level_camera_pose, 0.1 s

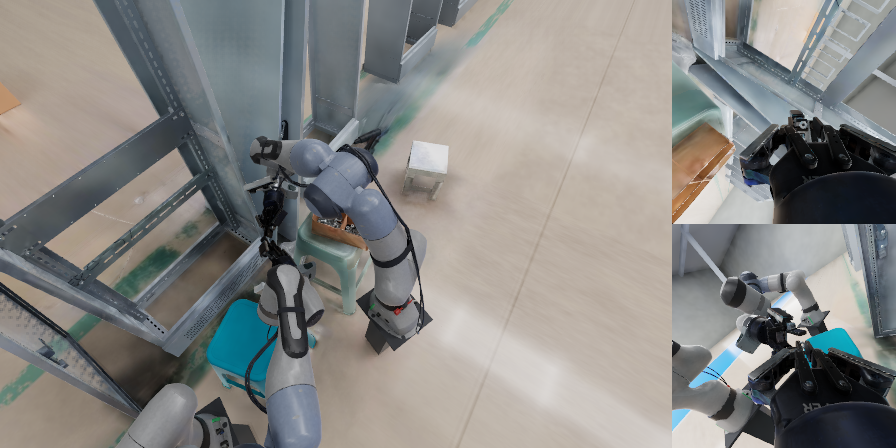R -238 954 572, -5 13 -99, -84 52 11, 13. L -236 958 546, -52 20 83, -53 -84 -13, 41. Camera 1208, 0 84 54, 100 0 0
R441739393495513401416552511013 L441740386448520583447416487041

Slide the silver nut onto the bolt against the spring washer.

R441738392495513401416552512000
